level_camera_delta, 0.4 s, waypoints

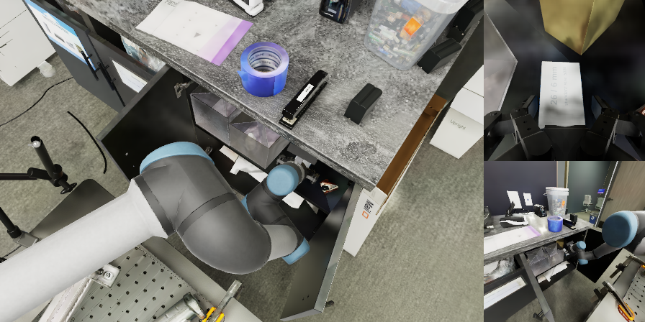R 198 1068 495, 33 79 51, 84 -1 -54, 71. Camera 713, 0 90 43, 100 0 0

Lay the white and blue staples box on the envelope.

R499505504500501500458
